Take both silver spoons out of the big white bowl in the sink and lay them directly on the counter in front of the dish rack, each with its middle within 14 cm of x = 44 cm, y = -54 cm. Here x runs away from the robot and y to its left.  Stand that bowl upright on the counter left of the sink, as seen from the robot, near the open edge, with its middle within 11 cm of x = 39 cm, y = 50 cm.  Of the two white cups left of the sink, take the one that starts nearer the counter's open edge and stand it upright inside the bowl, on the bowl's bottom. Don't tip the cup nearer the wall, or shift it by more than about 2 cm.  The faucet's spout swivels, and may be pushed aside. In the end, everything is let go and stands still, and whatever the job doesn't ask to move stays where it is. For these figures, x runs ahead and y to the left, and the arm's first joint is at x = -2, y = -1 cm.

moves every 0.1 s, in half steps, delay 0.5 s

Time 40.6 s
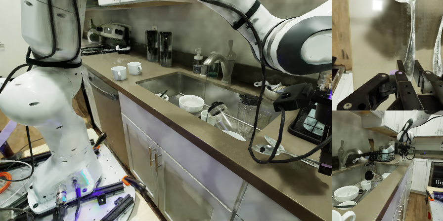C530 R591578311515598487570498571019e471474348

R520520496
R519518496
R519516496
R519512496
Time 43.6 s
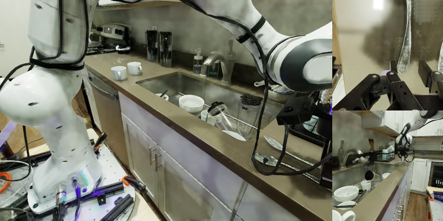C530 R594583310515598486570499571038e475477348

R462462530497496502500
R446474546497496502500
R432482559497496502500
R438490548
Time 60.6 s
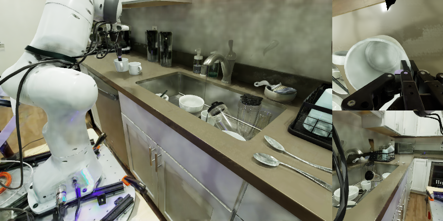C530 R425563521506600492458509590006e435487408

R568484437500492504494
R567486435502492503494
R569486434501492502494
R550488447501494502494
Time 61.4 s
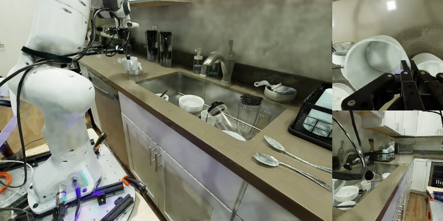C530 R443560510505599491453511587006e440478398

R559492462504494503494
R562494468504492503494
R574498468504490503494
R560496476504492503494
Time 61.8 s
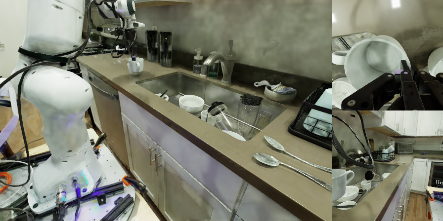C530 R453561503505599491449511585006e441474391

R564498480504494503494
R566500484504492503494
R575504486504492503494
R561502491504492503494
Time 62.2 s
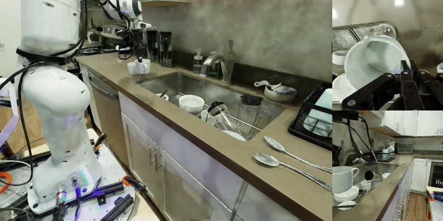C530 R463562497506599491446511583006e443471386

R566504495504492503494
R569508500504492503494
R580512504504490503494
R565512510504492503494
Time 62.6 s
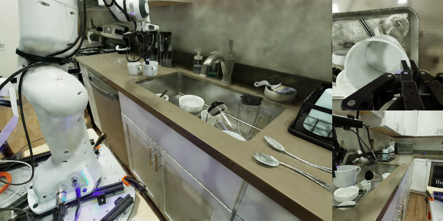C530 R474564493506599492443510581006e444470384

R570518514504492503494
R575522520504492503494
R587526525504490503494
R575518527503492501494
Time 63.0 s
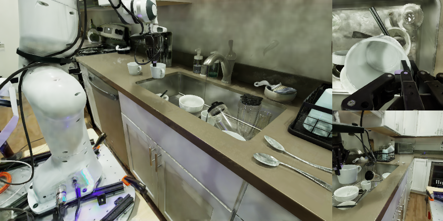C530 R485566490506600492440510579006e447471383

R581520530504492500494
R585522533504490500494
R594526533503490498494
R581520530502492499494
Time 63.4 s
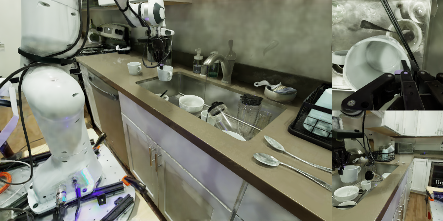C530 R495570488505600493437509577006e450472383

R582530532502492499494
R583536534503490501494
R591544532503490501494
R577536531503492501494
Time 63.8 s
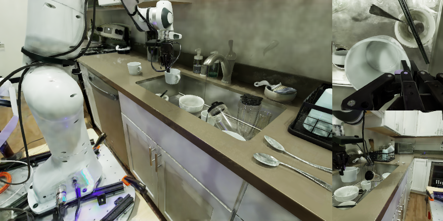C530 R505574487505600494434508574006e455475385

R576546529503492498494
R571550529503492498494
R567554529503492498494
R563550527502492499494
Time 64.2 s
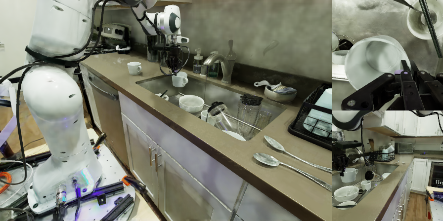C530 R515579488505600494431508572006e460479387

R556546526502492499494
R547538527502494499494
R540530526503494498494
R533524527
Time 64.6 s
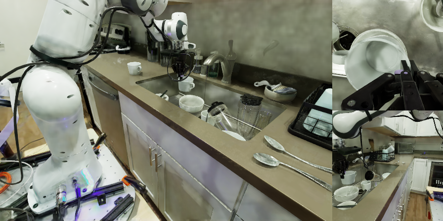C530 R524587488505600495428507569006e465484390

R532520524
R529516523
R529516523
R529516523501496497494
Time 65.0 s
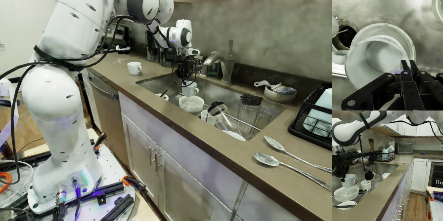C530 R529594488504600496426506567006e469489391

R528514521
R526510522
R523506521
R523502521
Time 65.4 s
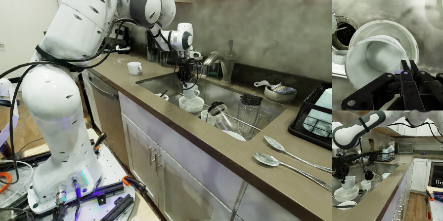C530 R530597488504600496425506566006e471490392

R522500522
R521498521
R521500521
R518500520
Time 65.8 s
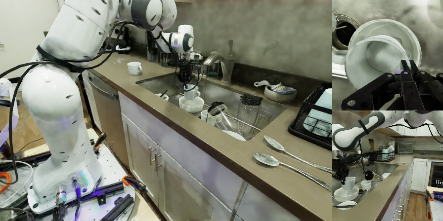C530 R531599488504600496425506565006e471492392

R513498516
R507496512
R501494506
R498494501
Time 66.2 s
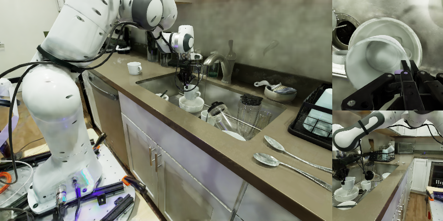C530 R532599489505600496424506565006e472493393

R497494495
R496496493
R498498492
R499500494
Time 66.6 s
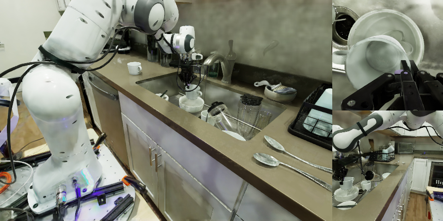C530 R534599491506600498424506565006e473494394

R498498497
R498498497
R498498497
R498498497
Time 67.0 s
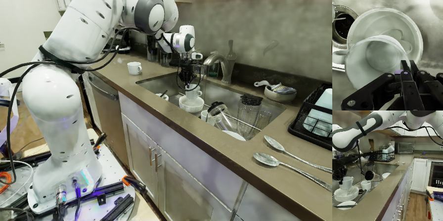C530 R534599491506600497424506565006e473495394

R498498497
R498498497
R498498497
R498498497
R498498497
R498498497
R501518497
R501536497
R502560499
R505574504
R506576510
R506572515
R505562518505502497494
R505550518505502497494
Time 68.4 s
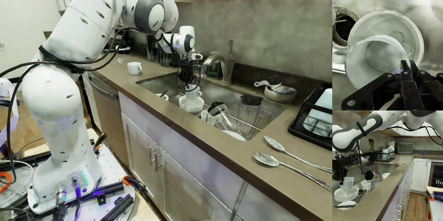C530 R533601489505600495424507565006e473495395

R505540518505504497494
R504536516505504497494
R504534516505504497494
R504534516505504497494
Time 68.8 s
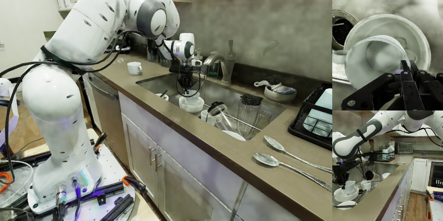C530 R534610489505600495423507564006e474498396

R504532516505504497494
R504530516503504498494
R503526514503504498494
R504522516503504498494
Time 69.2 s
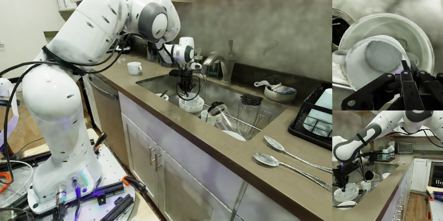C530 R534614489505600495423507564006e475500396

R505520518505504497494
R505518518505504497494
R507518517505504497494
R504518516505506497494
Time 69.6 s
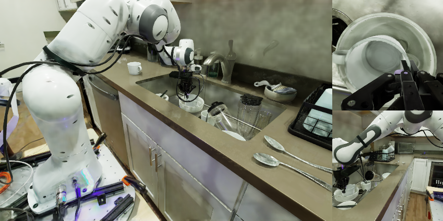C530 R533616489505600495423507564006e476501397

R504516516505506497494
R503516514503504498517
R503510510502502499517
R504504507502500499516
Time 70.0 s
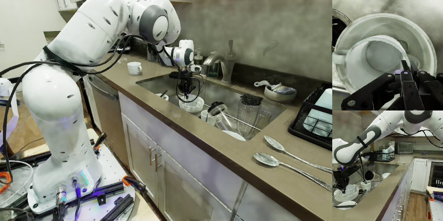C530 R533616489505600495423507563006e476502397

R505502504500500500507
R504502503
R501504502
R500504500
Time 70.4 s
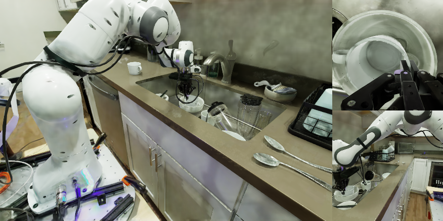C530 R534618490506600496424507565016e476502397

hold
hold
hold
hold
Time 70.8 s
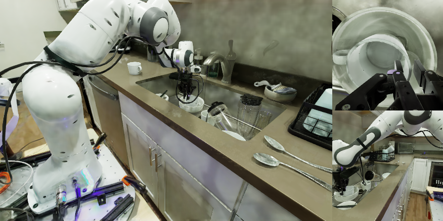C530 R534618491506600497425507565023e476503398

R498498497
R498498497
R498498497
hold
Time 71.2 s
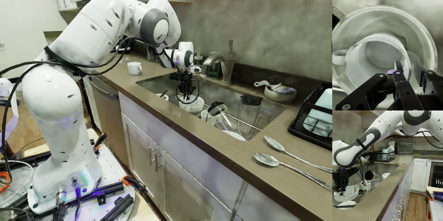C530 R534619491506600497425507565023e476503398

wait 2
R497480499
R496462500
R494446501
R489438501499500498500
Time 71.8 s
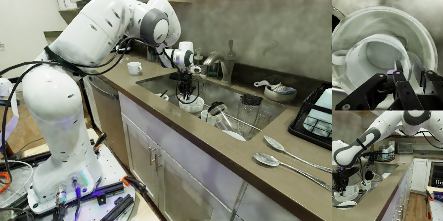C530 R534619491506600497425507565023e476503398

R481444506
R473454508
R461470517498500501500
R454484524
R456496524
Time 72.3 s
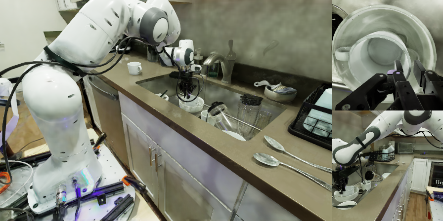C530 R535614492507600496425508565023e475502398

R461506524
R474520515
R486534508
R497558502
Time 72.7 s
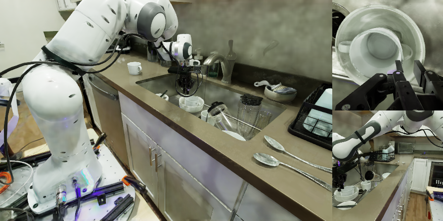C530 R531609494508600495424509564023e473500398

R504576500
R509576504
R511568508
R510546510505504497500
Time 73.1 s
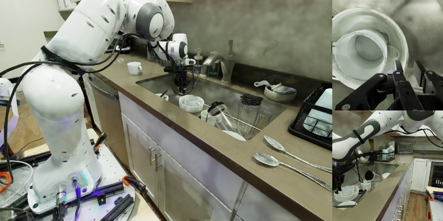C530 R526610497508600494423509564023e472501400

R508528514505504497500
R506512515505504497500
R503506514505504497500
R504504511505502497500
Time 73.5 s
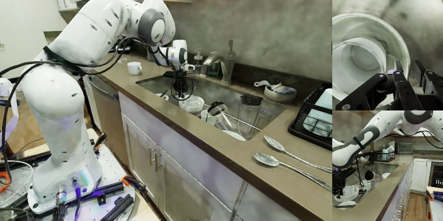C530 R526620495506600493424510564023e473504401

R504504511
R505506509
R503506510
R502506508503502498477
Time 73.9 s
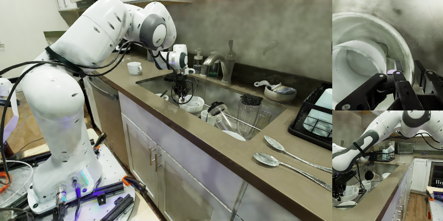C530 R527623495507600493424510564023e474506402

R500506504502502499477
R499504503502502499479
R500500500500502500490
R502500499500500500491
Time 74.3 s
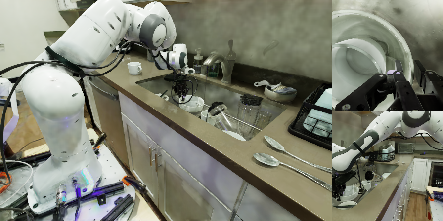C530 R527623496507600494424510564023e474507402

R502500499500500500491
R502500499500500500491
hold
hold
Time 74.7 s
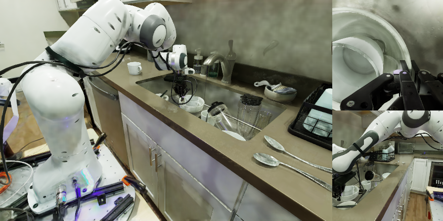C530 R527624497508600495425510565009e474507403

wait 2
R502492499
R502484499497500499491
R502470499495500496491
R502454499493500495491
R502432499488500491491
R502410499485500490491
R504412500487500489491
R506420499491500491491
R508430493493500492491
R508438489493500492491
R508440486493500495491
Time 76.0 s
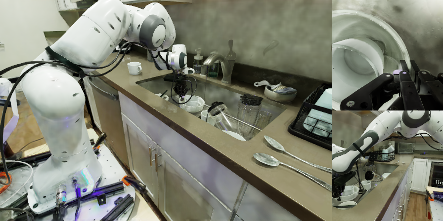C530 R527623496509599492425512565009e473507403

R507440487493500495491
R504444491494500494491
R502458495
R498478497
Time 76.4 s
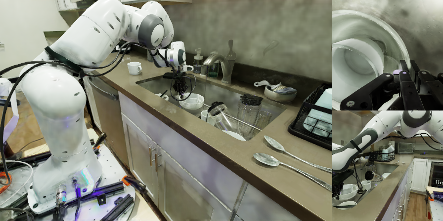C530 R527620498510599491425514565009e472506404

R497498495
R496512493
R498518492
R500514496
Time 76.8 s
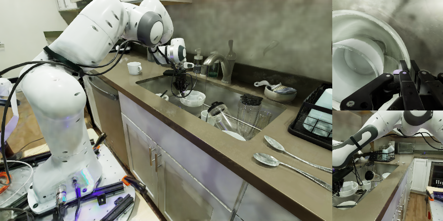C530 R528613497513598488425517564009e471505404

R501508502
R502502508
R503500510
R502500508
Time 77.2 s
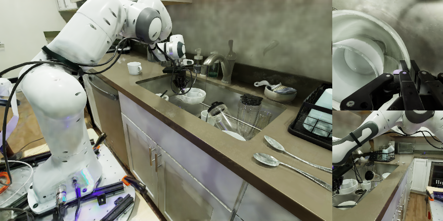C530 R527612496513598487426519564009e470503403

R501500506
hold
hold
hold
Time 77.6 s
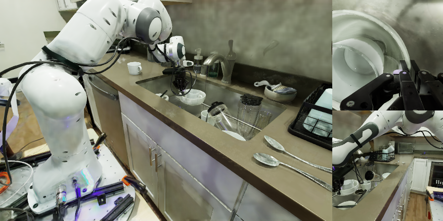C530 R527612496513598487426519564009e470503403

hold
hold
hold
hold
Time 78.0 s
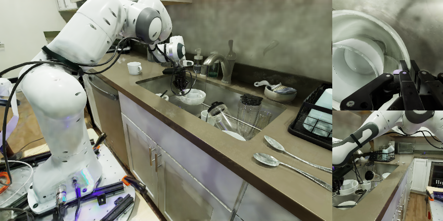C530 R528612496513598488426518564009e470503403

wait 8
R495478498
R489458497
R476418490
R468380484500502500491
R452348472
R439332461497506502491
R444374458495506503491
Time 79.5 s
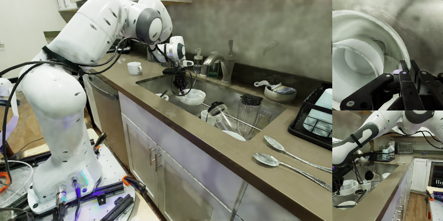C530 R527612497513598488425517564009e470502403

R434380455495506503491
R423386456496506505491
R400384460496506505491
R383376462496506505491
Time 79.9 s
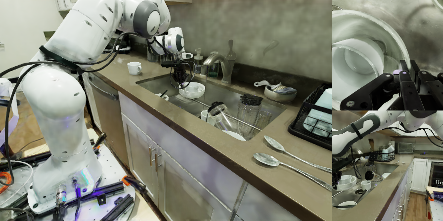C530 R524595499514598490425517564009e467496400

R379396467496504505491
R382418469497504502491
R388440471
R414464473497504504491
